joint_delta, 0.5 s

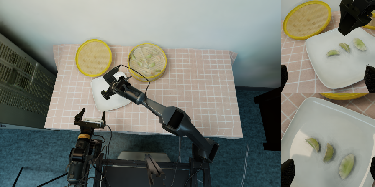R joints 60 136 -130 -7 57 17, 321 207 126, 33 39 -86, 71 -70 -4, 99. L joints -4 -1 0 2 26 5, 172 290 138, 92 -2 -38, -8 -99 -15, 99. Camera 26 34 917, 32 1 -95, 4 -100 0

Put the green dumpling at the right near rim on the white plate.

R488388619532515446501
